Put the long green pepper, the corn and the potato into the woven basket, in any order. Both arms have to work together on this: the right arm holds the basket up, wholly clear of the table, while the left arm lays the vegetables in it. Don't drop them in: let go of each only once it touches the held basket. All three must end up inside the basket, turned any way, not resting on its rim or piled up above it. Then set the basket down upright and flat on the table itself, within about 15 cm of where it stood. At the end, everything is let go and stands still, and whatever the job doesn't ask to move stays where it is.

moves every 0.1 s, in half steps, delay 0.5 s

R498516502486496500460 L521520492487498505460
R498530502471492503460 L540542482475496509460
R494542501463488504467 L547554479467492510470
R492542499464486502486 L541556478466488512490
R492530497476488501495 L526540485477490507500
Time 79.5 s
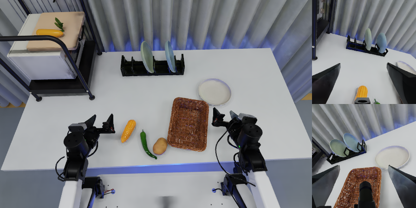C559 R567685348477527593590543510089 L442681340528521594590460482090

R494530497476490501500 L526538485477490507500
R494532499471488503500 L536542482473490509500
R494526499476490501500 L530534485477492507500
R492528497476490501500 L528538485477490507500
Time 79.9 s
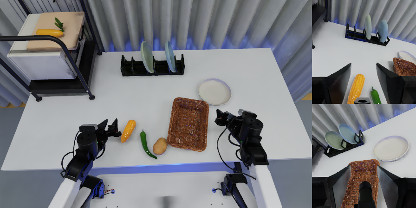C559 R567689348473542587589546505045 L451688337527537589592464487048

R494530499471488503500 L538540482473490507500
R496528500478490501500 L532536484477492507500
R494528497476490501500 L530536483477490507500
R494530497471488503500 L538542480473490509500
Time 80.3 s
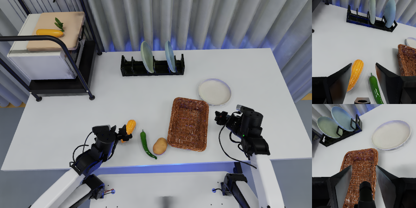C559 R567695348468556577588548502042 L459696334521553582595469496047

R494526497477490503500 L532536484477492507500
R493528495475490503500 L532536484477492507500
R494528499471488503500 L542542481473492509500
R494526497475490503500 L534538482477494507500
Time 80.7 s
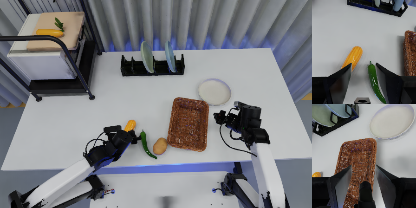C559 R566699348464566566587549499042 L465702331515566574597474503047

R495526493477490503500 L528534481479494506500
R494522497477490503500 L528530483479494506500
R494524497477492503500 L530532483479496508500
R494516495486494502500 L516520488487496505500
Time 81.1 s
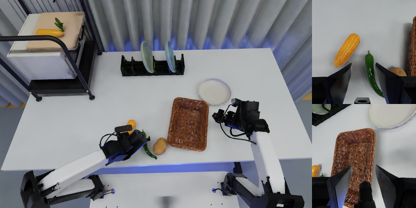C559 R566703347460575554587549495042 L472709329509577564598481510047

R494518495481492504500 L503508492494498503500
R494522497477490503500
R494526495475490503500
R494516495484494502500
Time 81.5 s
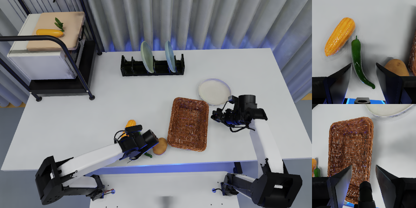C559 R566709347457582537587549491042 L480716326503586550598488516047

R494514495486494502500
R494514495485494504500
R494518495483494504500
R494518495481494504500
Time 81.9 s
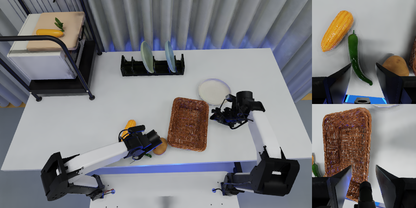C559 R566712347455585527587549489042 L482718325501588547598489517047

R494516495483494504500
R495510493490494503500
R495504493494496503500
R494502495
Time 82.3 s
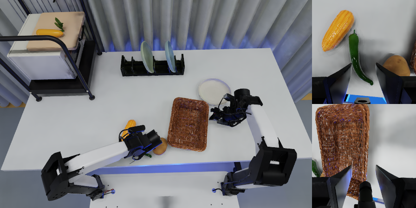C559 R566714347454587517587548487042 L482718325500588547598490517047

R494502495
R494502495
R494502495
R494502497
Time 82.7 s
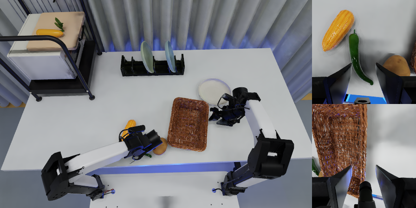C559 R566716347453588508587548485042 L482718325500589546598491517047

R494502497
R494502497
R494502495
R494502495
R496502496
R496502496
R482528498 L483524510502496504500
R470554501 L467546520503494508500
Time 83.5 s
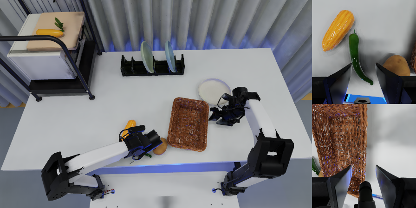C559 R565716347453588507587548485042 L482718325500589546598491517047

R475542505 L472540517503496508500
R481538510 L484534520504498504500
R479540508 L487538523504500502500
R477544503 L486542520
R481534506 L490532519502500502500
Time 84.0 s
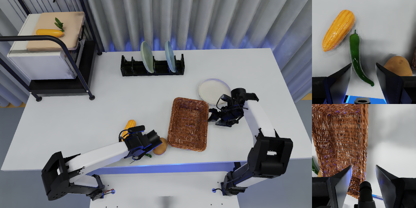C559 R564720346452588506587548485042 L480720325498588547598492519047

R489522505 L496520514
R492518503 L497518510
R492520503 L497518510
R492520501 L497518510
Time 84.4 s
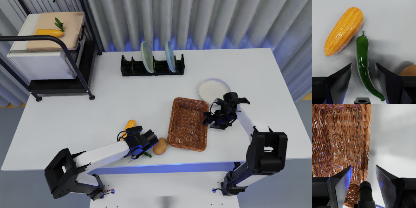C559 R559728346452588506586548486042 L476728329494588548598495522047

R492518501 L499518508
R492516501 L499518506
R494518501 L497518506
R494518501 L499516506
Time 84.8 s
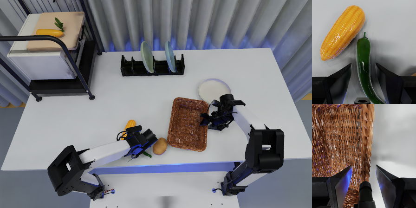C559 R557732347452587506586549486042 L475732331493587548597496522047

R498512500 L500512504
R500506500 L500506500
R502504500 L500504498
R502504500 L500506498
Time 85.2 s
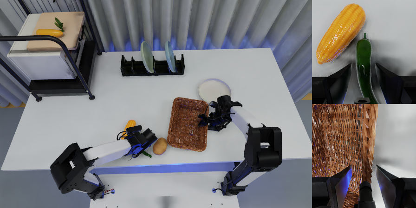C559 R555735347452587506586549486042 L474735333493587549597496522047

R502504500 L500506498
R500504498 L500504498
R502504498 L498504496
L498504496
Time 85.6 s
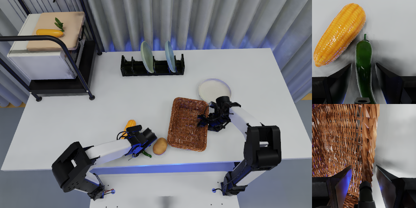C559 R555736348452587506586549485042 L474736334493587549597496522047

L500504496
L500504498
L500504498
L500504496
L500504496
L500504498
R500500500500500498460 L500504498498502500460
R500500500500500500460 L500504496498502500460
R498500500502500500472 L500504496498502500468
R498500500502500500492 L500504498498502500474
R498500502500500500492 L500504498498502500475
R498500502500498500492 L500504496498502500475
R498478502500494500492 L518476502498512500490
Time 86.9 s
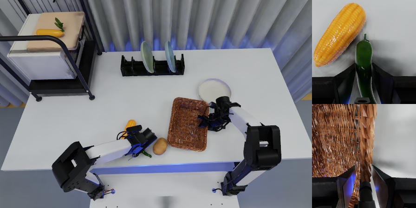C559 R555736347452588506586548485018 L474736334492587549597496522030

R498458502500490500492 L535448508498524500490
R495440506500480502492 L555418514498536500490
R493430509502474504492 L559408515498542500490
R493448507499472506492 L553418510498540502490
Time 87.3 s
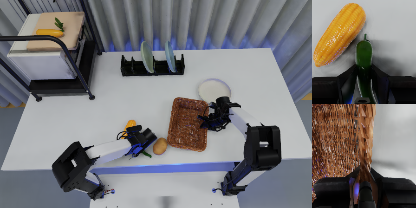C559 R555737348452588507586548484009 L474736334492587549597496522026

R494472503497474506492 L543432507498536504490
R491482505497474506492 L540440507496532504490
R490484503499482508492 L526464503496522502490
R489484505501482508492 L532468504496524502490
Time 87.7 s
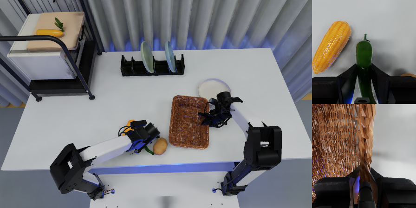C559 R556729349454589504588546491009 L482725337500587550600495508026

R491484507499478508492 L541460509496528502490
R491482511499476508492 L551448514498530498490
R490486503499484508492 L557460515498534500490
R489490495499492508492 L564472517498536500490
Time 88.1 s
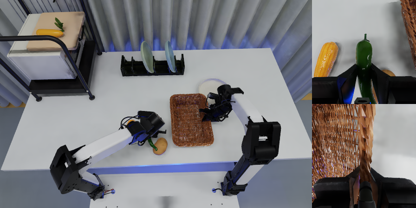C559 R557725351455589496589545504009 L490711340510587549599496488026

R489492495499498508492 L557484515498532500490
R488492497499498506492 L560490517498532500490
R488492497499498506492 L568496520498534500490
R488490497499500506492 L564500519498532500490
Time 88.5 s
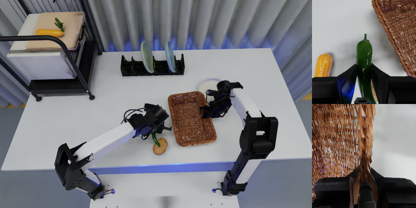C559 R558723354455589492588546514009 L498702343517587546596496473026

R490492497499500506492 L566500520498532500490
R490492497499500506492 L572500522498534498490
R490492497499498506492 L566502520498532498490
R490492499499500506492 L561506513498528500490
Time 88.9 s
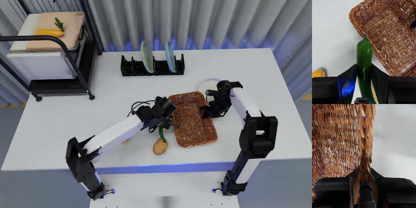C559 R558723354455589491587546516009 L509699347525588541589496455026

R490490497499500506492 L555508510498524500490
R490492497499500506492 L549510508498520498490
R490492497499500506492 L542508505498518498490
R490492497499500506492 L532504502498514498490
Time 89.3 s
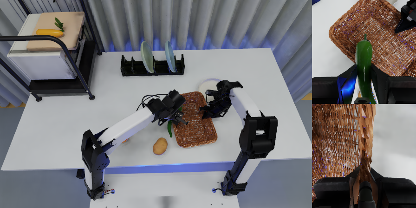C559 R558723354455589490587546516009 L521699352532588536579496439026

R490492499499500506492 L526508499498510498490
R490492499499498506492 L524510499496506498490
R490492497499500506492 L524512499496506498490
R490492497499500506492 L523510497498506498490
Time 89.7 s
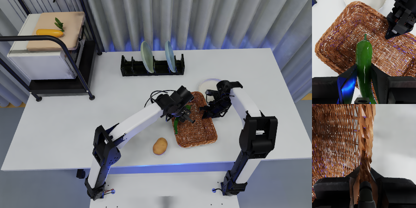C559 R558723354455589490587546516009 L530700355535588532571496430026

R490494497499500506492 L521510496498506498490
R490492499499500506492 L522508499
R490492499499500506492 L518508500
R490492499499500506492 L512508497
